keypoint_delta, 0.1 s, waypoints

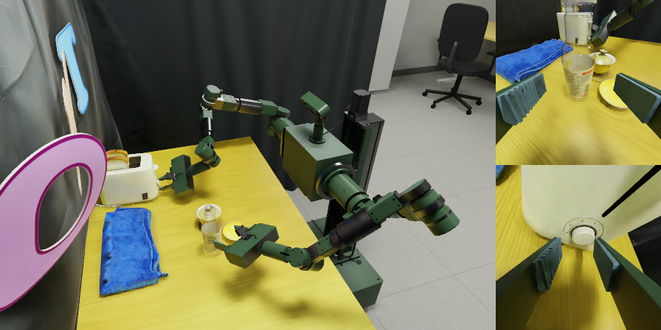R -363 880 1144, -82 53 18, -18 -56 81, 38. L -64 804 766, -69 38 62, 67 0 75, 86. Base. Head 0 32. Camera 922, 0 56 83, 100 0 0

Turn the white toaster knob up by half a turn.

R492483535517497421515555431 L500501500496499497503499503 E500499
